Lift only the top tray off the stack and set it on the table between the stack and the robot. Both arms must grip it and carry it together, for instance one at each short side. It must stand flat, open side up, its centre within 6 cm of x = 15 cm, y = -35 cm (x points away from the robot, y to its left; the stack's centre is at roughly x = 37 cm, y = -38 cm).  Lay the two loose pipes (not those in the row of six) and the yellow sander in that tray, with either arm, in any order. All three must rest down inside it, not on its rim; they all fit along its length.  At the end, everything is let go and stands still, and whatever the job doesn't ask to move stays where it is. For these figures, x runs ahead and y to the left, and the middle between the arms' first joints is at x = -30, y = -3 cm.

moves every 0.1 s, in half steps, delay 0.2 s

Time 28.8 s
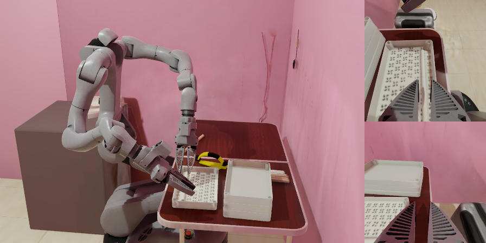C520 R513685563579561495493500400031e396663629 L503695624488587452402496518032e498586735

L529456618500526498511e516464609
L524472628500522500511
L524476628500518500507
L526482630500512500505
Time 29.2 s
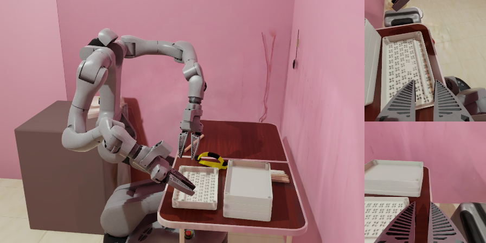C520 R513685563579561495493500400031e396663629 L506687645479587456407496536048e501578753

L528484630498506498500
L524490630498504498500e473496620
L522490628e466504614
L520496631500502502500
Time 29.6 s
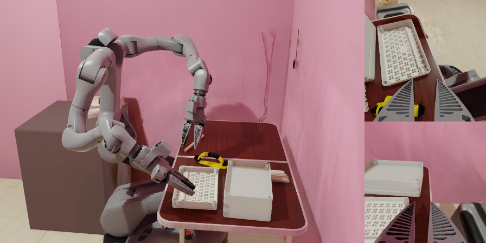C520 R513685563579561495493500400031e396663629 L511684674476587458411497545053e498573777

L518498633
L522500626498502500500
L521504624
L521516624e446522576
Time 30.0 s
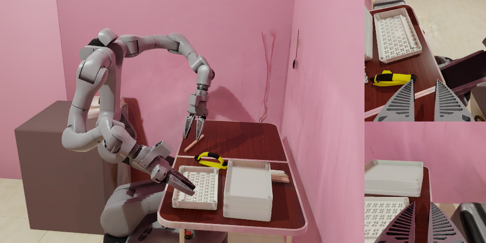C520 R513685563579561495493500400031e396663629 L514685697474587459412496547053e492574794

L523524622e447528568
L513542619500498500500
L512548613
L510542593
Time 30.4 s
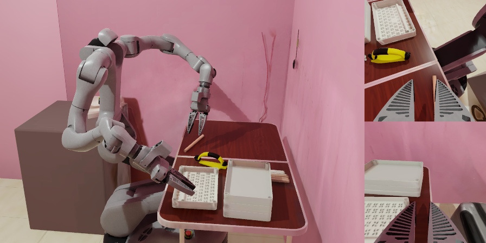C520 R513685563579561495493500400031e396663629 L518689721474587459412497548053e482577807

L508534578
L504522552
L502516534
L502508516
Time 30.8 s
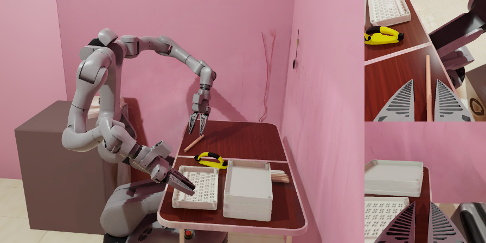C520 R513685563579561495493500400031e396663629 L520697738475587458412497548053e477580813

L499502508
hold
hold
hold
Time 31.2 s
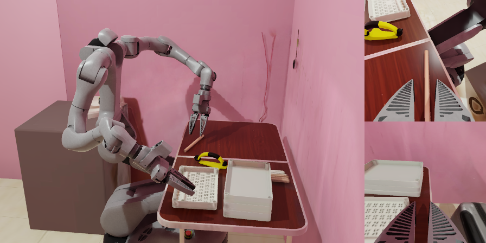C520 R513685563579561495493500400031e396663629 L520698741475587458412497547053e476581813

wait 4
L500508498
L498514498
L493530495
L493540493
L493542495
L496538496
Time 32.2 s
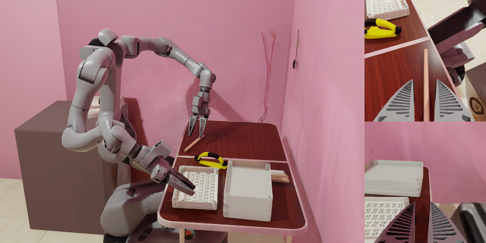C520 R513685563579561495493500400031e396663629 L519702741475587458412497547053e477582813

L496528498
L498518498
L500508498500502502460e511498491
L500504498500502500460e509494491
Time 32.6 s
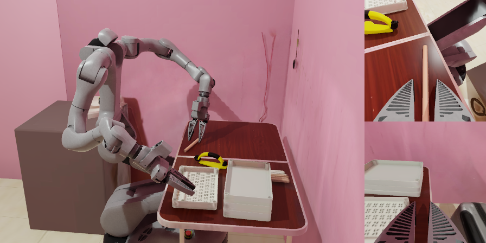C520 R513685563579561495493500400031e396663629 L519708741475587458412497547053e479585811

L505496493500500498465
L505494493498500498487
L504498496498498500487
L504498498500498500487
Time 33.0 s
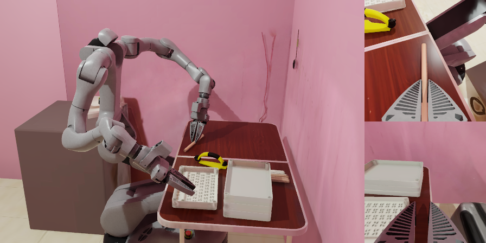C520 R513685563579561495493500400031e396663629 L518709741474588459413497549013e480584810

hold
hold
hold
hold
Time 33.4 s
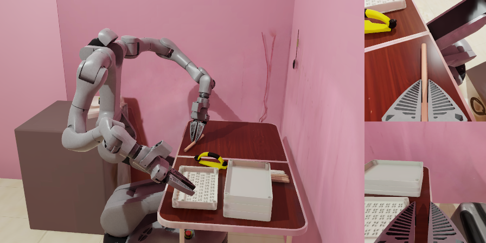C520 R513685563579561495493500400031e396663629 L518709740474587459412497548013e480584810

hold
hold
L500492496
L500484496
L499464494
